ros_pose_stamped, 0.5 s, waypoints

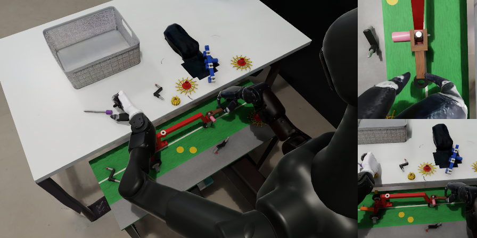R 472 -114 -36, -4 30 -95, 100 1 -3, 22, tips 1 90 167, -1 132 183, -14 93 121, -32 100 124, -51 106 119. L 632 288 21, 47 71 -53, 84 -55 0, 38, tips -4 94 164, -4 153 169, 12 111 112, 28 109 113, 48 110 110. Camera -14 345 882, 48 -26 -84, -47 -88 0
right_pose: {position: {x: 0.4717, y: -0.1140, z: -0.0359}, orientation: {x: -0.695, y: -0.702, z: -0.095, w: 0.121}}
right_gripper: {position: 0.0217}
right_thumb: {thumb_x: 0.0007, thumb_y: 0.0897, thumb_z: 0.1669}
right_index: {index_x: -0.0011, index_y: 0.1316, index_z: 0.1827}
right_middle: {middle_x: -0.0137, middle_y: 0.0929, middle_z: 0.1210}
right_ring: {ring_x: -0.0323, ring_y: 0.1000, ring_z: 0.1240}
right_little: {little_x: -0.0512, little_y: 0.1061, little_z: 0.1190}
left_pose: {position: {x: 0.6316, y: 0.2877, z: 0.0207}, orientation: {x: -0.770, y: -0.416, z: -0.427, w: 0.229}}
left_gripper: {position: 0.0378}
left_thumb: {thumb_x: -0.0040, thumb_y: 0.0943, thumb_z: 0.1639}
left_index: {index_x: -0.0045, index_y: 0.1533, index_z: 0.1689}
left_middle: {middle_x: 0.0121, middle_y: 0.1107, middle_z: 0.1119}
left_ring: {ring_x: 0.0277, ring_y: 0.1089, ring_z: 0.1133}
left_little: {little_x: 0.0482, little_y: 0.1100, little_z: 0.1104}

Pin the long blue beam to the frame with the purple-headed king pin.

right_pose: {position: {x: 0.4997, y: -0.1348, z: 0.0361}, orientation: {x: -0.587, y: -0.807, z: -0.055, w: -0.009}}
right_gripper: {position: 0.0315}
right_thumb: {thumb_x: 0.0008, thumb_y: 0.0891, thumb_z: 0.1671}
right_index: {index_x: -0.0011, index_y: 0.1323, index_z: 0.1829}
left_pose: {position: {x: 0.6316, y: 0.2878, z: 0.0207}, orientation: {x: -0.770, y: -0.416, z: -0.426, w: 0.229}}
left_gripper: {position: 0.0439}
left_thumb: {thumb_x: -0.0040, thumb_y: 0.0948, thumb_z: 0.1638}
left_index: {index_x: -0.0045, index_y: 0.1528, index_z: 0.1688}
left_middle: {middle_x: 0.0121, middle_y: 0.1107, middle_z: 0.1118}
